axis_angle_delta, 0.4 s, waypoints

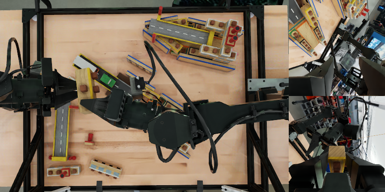R -14 118 414, 20 98 -9, 23 4 97, 31. L 24 169 324, 4 -89 -46, 52 -38 77, 32. Camera -3 -2 851, 2 0 -100, -1 -100 0

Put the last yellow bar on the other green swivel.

right position: 1.6 -10.9 2.2; rotation: -0.31 -0.93 0.19 27.4; gripper: 0.0
left position: 3.7 -5.7 -8.7; rotation: 0.71 0.70 0.03 20.5; gripper: 3.1
